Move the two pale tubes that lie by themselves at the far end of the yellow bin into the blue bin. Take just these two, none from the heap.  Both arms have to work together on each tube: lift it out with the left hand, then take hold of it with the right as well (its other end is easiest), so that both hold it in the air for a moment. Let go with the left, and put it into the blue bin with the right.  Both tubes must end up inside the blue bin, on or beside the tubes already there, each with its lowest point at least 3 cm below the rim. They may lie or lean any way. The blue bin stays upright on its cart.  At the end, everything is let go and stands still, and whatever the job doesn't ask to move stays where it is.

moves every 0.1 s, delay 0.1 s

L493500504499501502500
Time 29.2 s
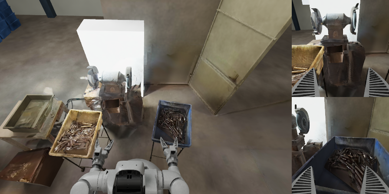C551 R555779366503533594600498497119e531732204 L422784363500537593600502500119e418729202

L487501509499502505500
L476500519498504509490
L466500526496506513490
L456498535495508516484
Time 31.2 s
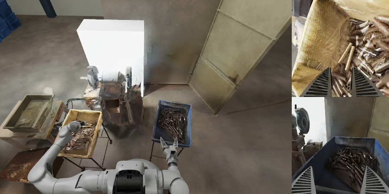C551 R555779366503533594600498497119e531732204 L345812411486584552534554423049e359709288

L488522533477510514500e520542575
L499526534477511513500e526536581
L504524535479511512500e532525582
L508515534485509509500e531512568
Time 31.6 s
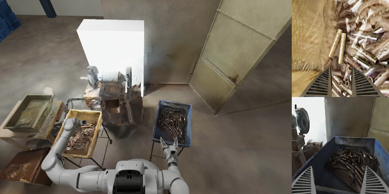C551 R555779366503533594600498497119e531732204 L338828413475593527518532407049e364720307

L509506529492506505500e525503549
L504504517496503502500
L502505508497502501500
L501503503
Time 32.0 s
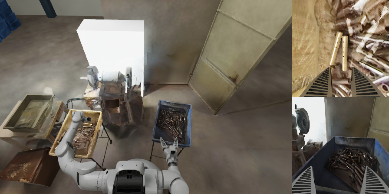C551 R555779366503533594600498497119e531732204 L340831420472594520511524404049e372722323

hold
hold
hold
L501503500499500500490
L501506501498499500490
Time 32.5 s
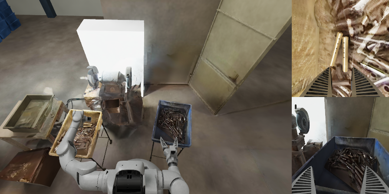C551 R555779366503533594600498497119e531732204 L340831420472594520510523403043e373723325

L503510502498499500488
L504511503498499500493
L503507502
L502506502500500500495
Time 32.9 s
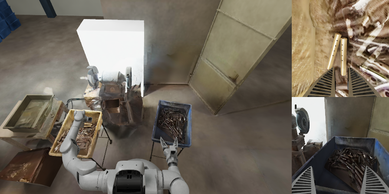C551 R555779366503533594600498497119e531732204 L341835420472595516512520403030e376723328

L500507501501500500495e502496504
L501508500e502496504
L497501502
L499503501
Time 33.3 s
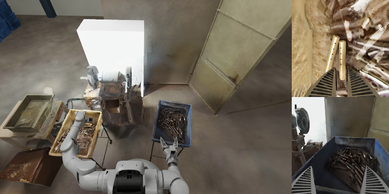C551 R555779366503533594600498497119e531732204 L341838420472594517511521403025e377723329

L499505499
L501505498500500500493
L502505498501500499493
L501504498501500499495
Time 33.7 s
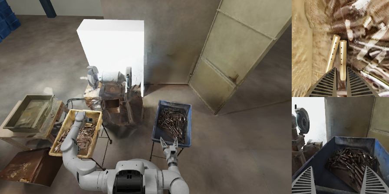C551 R555779366503533594600498497119e531732204 L341839420472594518511521403018e377723329

L499503498
L500502500
L501502500
L502502500
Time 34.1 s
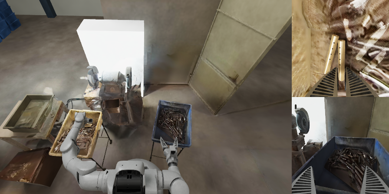C551 R555779366503533594600498497119e531732204 L340840420472594518512522403017e376723329

L502501500e499496501
L502501500e499496501
L499498502
L500499502
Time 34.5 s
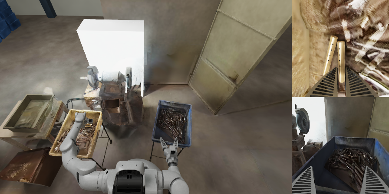C551 R555779366503533594600498497119e531732204 L341840419472594518511522403017e376723329

hold
hold
L501500500501499500484
L501500500501499500484
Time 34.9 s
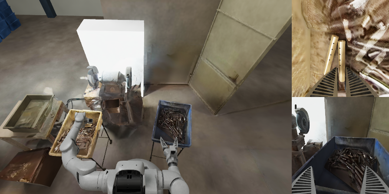C551 R555779366503533594600498497119e531732204 L341840420472594518512522403013e376723329

L500501499500500500488
L500500500500500500488
L500500500500500500488
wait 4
L500496500
L500491501
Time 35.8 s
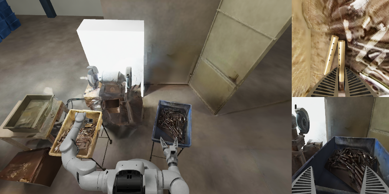C551 R555779366503533594600498497119e531732204 L341840420472594518512522403013e376723328

L499480500503499499490
L499470500506498498490
L499462493510496494490
Re507499498 L500457490514495491490
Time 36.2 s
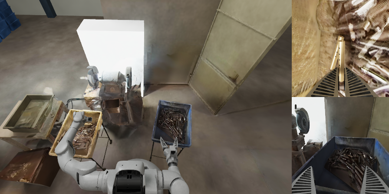C551 R555779366503533594600498497119e532732204 L344828421477594526515530406013e369717319

R499500501e508500498 L498453484517493490490
R498500501 L499454478519492488490
R491499504500497501500 L498455475520492487490
R484497508501496502500 L496456473519492488490
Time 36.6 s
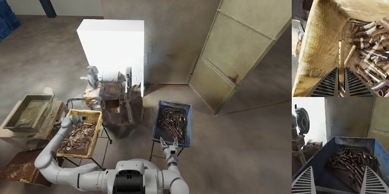C551 R554779367502533594600499499119e534734205 L345806420488585551530552420013e360707299

R474494515502493502490 L512461468520492482490e492542407
R466493520502491503490 L519455461523490476490e495559393
R461491523502489503487 L520452455521487472490e498558395
R458489525503489504493 L516452448516485470490e502550402
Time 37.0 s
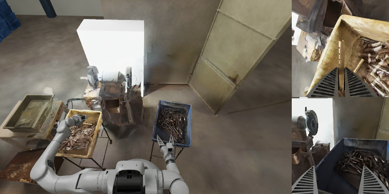C551 R543778373490532594600502510104e538742209 L360795422502576565540559430013e359713284

R457488525503489504488 L525465449507487470490e503535427
R458489525503488504493 L546485458498492470490e504521460
R458489525503488503488 L566506478491500475490
R458490525503489503493 L571500495492503478490
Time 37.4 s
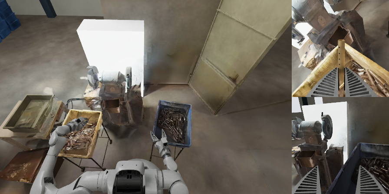C551 R528775381476528593597506523090e543753217 L374786410521570568566542437013e359723268

R458489525503489503488 L569490502494502480490
R459489525502488503492 L569490502494502479490
R459489525502488504488 L568489503494503479490
R458488526503489504493 L567489503494503479490
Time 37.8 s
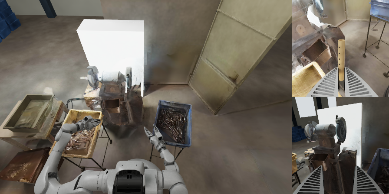C551 R509771391458524588591510540071e546767234 L408786408548566557571509430013e360727276

R459489525503489503488 L566488504494502479490
R459489525503489503492 L567488504494501479490
R460489525503489503488 L568488504494501478490
R460488525503489503493 L570488503494502478490
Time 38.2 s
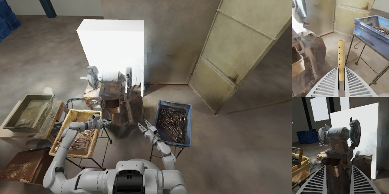C551 R493768400445519581583513554054e548775252 L436784408568554549567480429013e364736284

R465489522503490503488 L569489503494502478490
R469490520502491503492 L570489503494502478490
R478492514502494502500 L561491502495502480490
R485494509501496501500 L554492501495502482490
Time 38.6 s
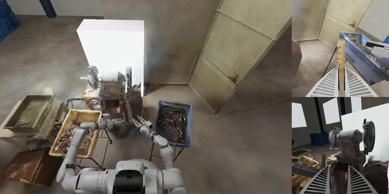C551 R481766408435515574576515563041e547779265 L463781408583536543555456430013e372749291

R492496504 L538493502497501487490
R496498501 L525494502498501492490
R498499499 L512496502499500496490
R498500499 L504497502
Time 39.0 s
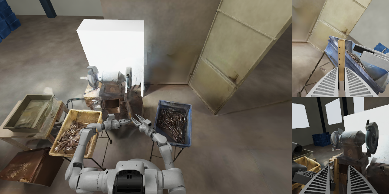C551 R479765409434515573575515565041e547779269 L475780408588527540548447431013e378755294

R498500499
hold
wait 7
R496501504
R493501507
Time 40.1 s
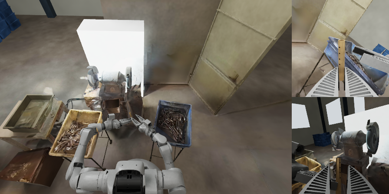C551 R478765409433515573574515565041e547779270 L475779408588526541548446431013e378756295

R490501514
R487502519501501499500
R487501520502501499495
R489498519502501500495
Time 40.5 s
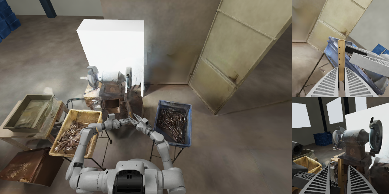C551 R472767414432515572574515566039e545780274 L475779408588526541548446431013e378756295

R494498514501501500491
R497498510501501500494
R500499506501501499491
R502498504501501499495
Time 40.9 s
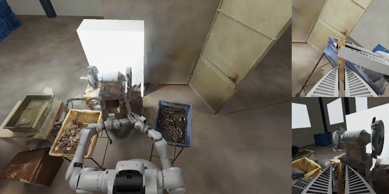C551 R469767417432515572574514566028e543780278 L475779408588526541548446431013e378756295

R503498502
R503499502
R503500502
R503500502
R503500502500501500476
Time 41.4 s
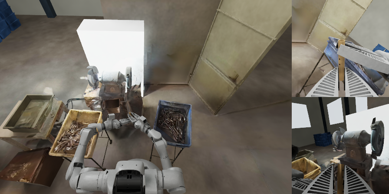C551 R469766417432514572574514566024e543780278 L475779408588526541548446431013e378756295

R502500502500501500476
R500499500500500500487
R500499500500500500487
R500499500500500500487
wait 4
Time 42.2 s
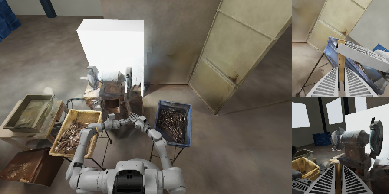C551 R470766418433515573574514565014e543780278 L475779408588526540548446431013e378756294

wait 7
L498500500500500500517
L496499499501500501517
R504500500 L486498496502498504515
R509500500499501500490 L478498492502497507500
R522502501497504498490 L464501491502497512500
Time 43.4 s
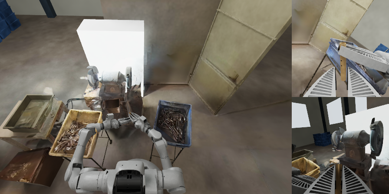C551 R470766418433515573574514566014e543780278 L470778408586528543552450431027e377754292

R531504500495506497490 L452502491504496515500
R544504500493508496490 L441506497505495520505
R551505500492508496490 L436513499505496523505
R554504501491509496490 L432512503506496524506
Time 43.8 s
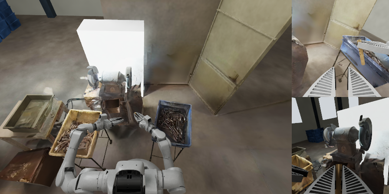C551 R487768418442525577581515556014e544780280 L446778408572545553568472432031e368745284

R554503502491509495490 L433511504506496524500
R555500502492509495490 L433511504506496524505
R555500502492509495490 L433511505506497524500
R555500502492510495490 L434512504506497524505
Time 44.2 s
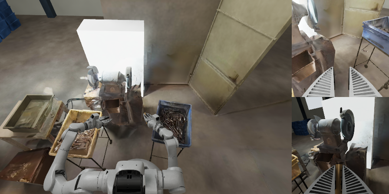C551 R509769418453538580588517544014e550779287 L417780412549560563577504436036e362733277

R558502503492510494490 L434512504506496524500
R570504503490511493490e579476521 L434512504506496523506
R582504503489513492490e578470521 L434512504505496523500
R589502503488515491490e572466520 L432513505505496523505
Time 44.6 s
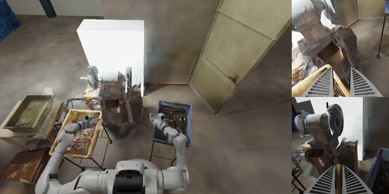C551 R523771418462547579592516535014e566774294 L389782415523565572574536443041e360726272

R591501504488515491490e565463519 L432512506506496523500
R589500504488515491490e561460514 L435513505505496523505
R583500505490514492490e555459507 L438514505504497522500
R566506506492511493490 L449519506499502520500
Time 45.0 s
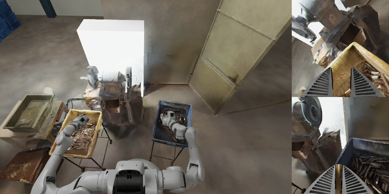C551 R553772419480562576598511516014e586762299 L362785419497562578560564452046e359721271

R553514505492510494490 L459524507494505519500
R542523505492509495490e524476496 L472526509488509517500
R535529506493509496490e522477494 L482526512484512515500
R532536505494509495490 L486523515482514515500e504471556
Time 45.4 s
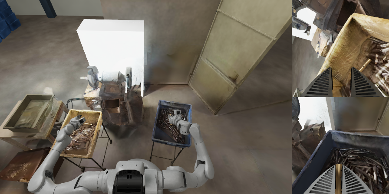C551 R568781421493571570600506504014e596753299 L351801420492573567539565434046e359714281

R528539505494508495490 L484514520482515515500e506504552
R521535505495506497490e508491499 L487511527482516515500e509527554
R517528506497505498490e511488498 L491516530479518515500e516532566
R516520505499504497490 L496520531478518515500e522527574
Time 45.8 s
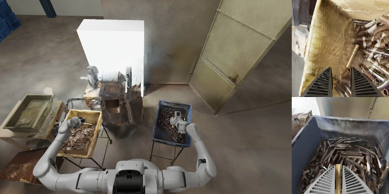C551 R575796422501577564600502496014e598751298 L345813421489586550517551416046e362714299

R510515503500503498490 L499521531478518515500e529517578
R505509503e504496497 L502518528482516512500e532506572
R503509500e506493496 L505513526488512508500e532498559
R506504500 L502514516491508506500
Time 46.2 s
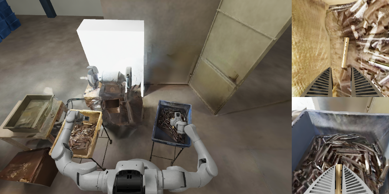C551 R577801423503577564600501494014e600749297 L343825427481594528491527404046e371720322

R505502500 L502515509493506505500
R504501500 L502511506495504503500
R504501500 L502508504497502502500
R504501501e505493499 L501503502
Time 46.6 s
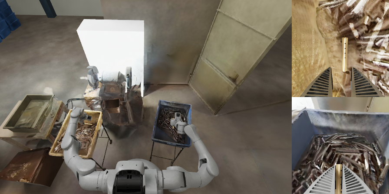C551 R577801423503577564600501494014e601748296 L343830430478595522484519403046e378719333

R504501501e505493499
R504498501 L498501499
R502498501 L498501499
R502498501 L498501499
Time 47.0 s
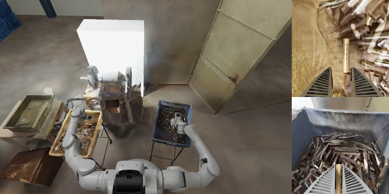C551 R578802423503577564600500494014e602747296 L344830430478595522484519403046e379719334

R502498501 L498500498
R502499501 L498500498
R501499501 L498501498
R502499501 L498501497
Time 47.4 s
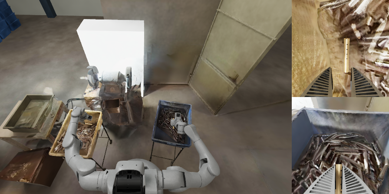C551 R577802423503577564600501494014e602747296 L344830430478595523483519403046e379719334

R502499501 L498501497
R502499501 L498501498
R502499501 L497501498
R502499501 L498501498
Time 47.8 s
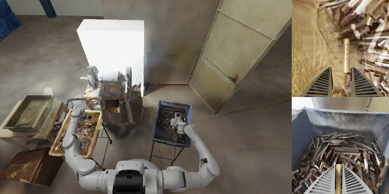C551 R577802423503577564600501494014e602747296 L344830430478595522483519403046e380719334

R502499501 L498501498
R502499501 L498501498
R502499500 L498501498
L498501498
L498501498
L498501498
R501500500500500500517 L498504498499500500493
R501500500500500500517 L498506499500500500493
R500500500500500500516 L501509502501500499487
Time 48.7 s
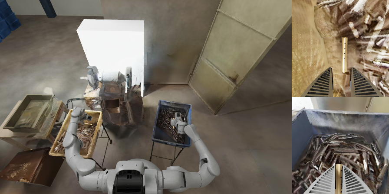C551 R578801423504577564600500494027e602747296 L343831430477595522483518403038e380719335

L501513501501499500492
R499496499501499500500e506492496 L501514499501500500492
R497491497502499500500e508490492 L501514499
R496482494504498500505 L500512497501500500494
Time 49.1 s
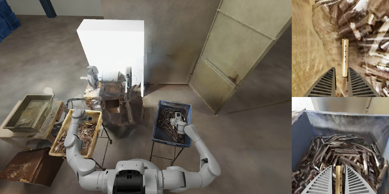C551 R577799423503575566600501494029e604745294 L343836430477595523484520403026e381721335

R493477492506496500505 L501509498
R490477488507495500507 L500506498501499499495
R492481486506496499506 L500504499
R492488486504497500500 L501503500
